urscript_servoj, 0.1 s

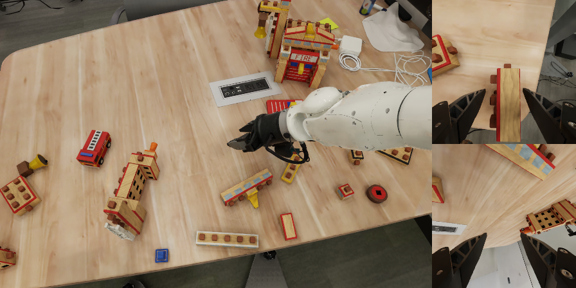R joints 29 -56 -80 -83 -58 6 -32, 536 -195 144, 42 57 -70, -65 73 21, 60. L joints 15 -20 11 -60 -20 -10 -66, 393 474 39, 3 -25 -97, -99 -12 0, 70. Camera 171 -46 744, 50 -12 -86, -24 -97 0
servoj([0.5119, -0.9852, -1.4026, -1.4561, -1.0062, 0.1031, -0.5608]) # right
rq_move(85) # right
servoj([0.2626, -0.3442, 0.1891, -1.0438, -0.3494, -0.1666, -1.1531]) # left
rq_move(56) # left

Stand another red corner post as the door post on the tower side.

rq_move(83) # right
servoj([0.2794, -0.3542, 0.1939, -1.0369, -0.3546, -0.1676, -1.1351]) # left
rq_move(54) # left
